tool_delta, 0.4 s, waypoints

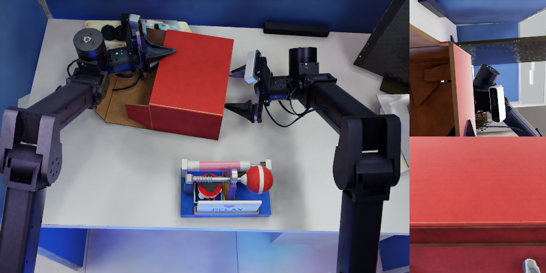R 104 798 504, -94 31 13, 15 3 99, 87. L -40 745 571, 97 -2 25, -1 -100 -4, 3. Camera 868, 5 90 43, 100 -5 0

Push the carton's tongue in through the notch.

R504502523499502498501 L490487508502497496497
